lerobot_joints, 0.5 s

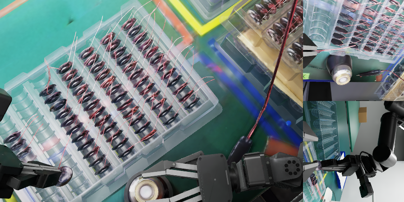R joints 33 -28 28 -108 -4 -23 24, 222 5 177, 50 87 -4, 87 -50 0, 36. L joints -50 44 -71 -92 32 54 -68, 347 131 127, -43 -54 -73, -80 -16 58, 3. Camera 187 32 884, 21 -15 -97, -60 -80 0
{"right_j1.pos": 32.7, "right_j2.pos": -27.8, "right_j3.pos": 27.7, "right_j4.pos": -107.8, "right_j5.pos": -4.3, "right_j6.pos": -22.9, "right_j7.pos": 24.1, "right_grip.pos": 34, "left_j1.pos": -49.6, "left_j2.pos": 43.7, "left_j3.pos": -71.3, "left_j4.pos": -92.3, "left_j5.pos": 31.8, "left_j6.pos": 54.4, "left_j7.pos": -67.6, "left_grip.pos": 3}

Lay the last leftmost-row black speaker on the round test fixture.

{"right_j1.pos": 32.7, "right_j2.pos": -27.8, "right_j3.pos": 27.7, "right_j4.pos": -107.8, "right_j5.pos": -4.3, "right_j6.pos": -22.9, "right_j7.pos": 24.1, "right_grip.pos": 35, "left_j1.pos": -43.3, "left_j2.pos": 39.9, "left_j3.pos": -65.0, "left_j4.pos": -85.9, "left_j5.pos": 41.1, "left_j6.pos": 61.3, "left_j7.pos": -73.9, "left_grip.pos": 0}
